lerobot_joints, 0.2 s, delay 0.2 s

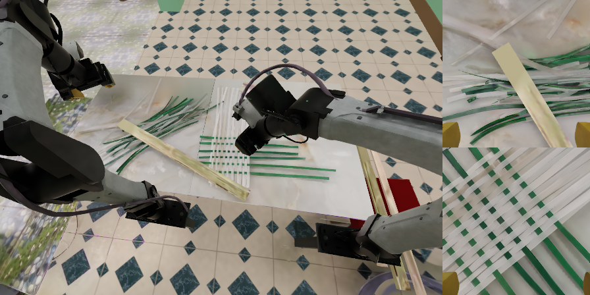R joints 54 96 76 -41 1 -2, 245 27 148, 29 39 -87, 83 -56 2, 76. L joints 32 84 97 -77 -3 -3, 270 489 279, 34 28 -90, 60 -80 -3, 70. Camera -55 36 619, 46 14 -88, 16 -98 -7
{"right_j1.pos": 53.9, "right_j2.pos": 96.2, "right_j3.pos": 76.1, "right_j4.pos": -40.9, "right_j5.pos": 0.8, "right_j6.pos": -2.4, "right_grip.pos": 81, "left_j1.pos": 31.6, "left_j2.pos": 84.2, "left_j3.pos": 96.6, "left_j4.pos": -76.9, "left_j5.pos": -3.0, "left_j6.pos": -3.5, "left_grip.pos": 75}

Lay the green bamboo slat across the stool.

{"right_j1.pos": 60.6, "right_j2.pos": 106.6, "right_j3.pos": 88.7, "right_j4.pos": -42.7, "right_j5.pos": 2.2, "right_j6.pos": 0.6, "right_grip.pos": 81, "left_j1.pos": 32.5, "left_j2.pos": 85.4, "left_j3.pos": 99.0, "left_j4.pos": -77.7, "left_j5.pos": -0.5, "left_j6.pos": -1.7, "left_grip.pos": 75}
